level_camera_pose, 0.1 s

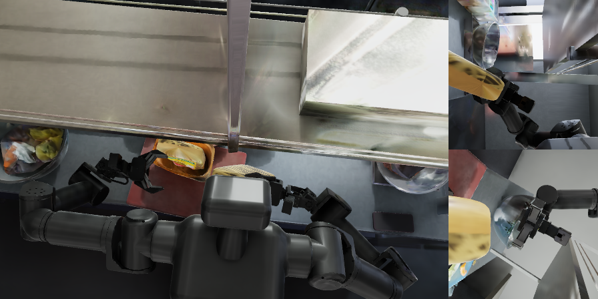R 62 1148 255, -97 7 25, 19 -50 85, 55. L -201 1119 294, 99 -6 -8, -8 3 -100, 102. Camera 1416, -1 95 32, 100 1 0
R515787314403507525519450585055 L450780324599494492492503400102

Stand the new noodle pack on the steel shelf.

R507780316402502519517461591044 L450780324599494492492503400103
